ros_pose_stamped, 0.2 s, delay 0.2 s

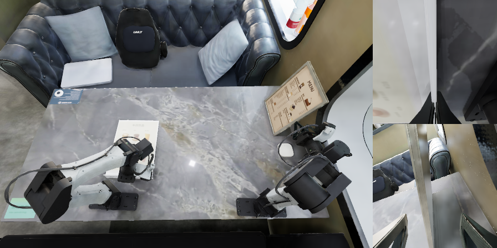R 318 -487 150, 98 9 -16, 2 -93 -37, 58. L 104 263 34, -6 27 -96, -100 -2 6, 4. Camera -120 -12 900, 50 3 -87, 4 -100 -1
right_pose: {position: {x: 0.3178, y: -0.4871, z: 0.1503}, orientation: {x: -0.754, y: 0.111, z: -0.630, w: 0.149}}
right_gripper: {position: 0.0581}
left_pose: {position: {x: 0.1036, y: 0.2634, z: 0.0336}, orientation: {x: -0.703, y: 0.698, z: 0.118, w: 0.075}}
left_gripper: {position: 0.0036}

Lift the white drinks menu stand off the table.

right_pose: {position: {x: 0.3161, y: -0.4814, z: 0.1578}, orientation: {x: -0.751, y: 0.086, z: -0.638, w: 0.147}}
right_gripper: {position: 0.0588}
left_pose: {position: {x: 0.1058, y: 0.2637, z: 0.0553}, orientation: {x: -0.709, y: 0.693, z: 0.097, w: 0.089}}
left_gripper: {position: 0.0000}
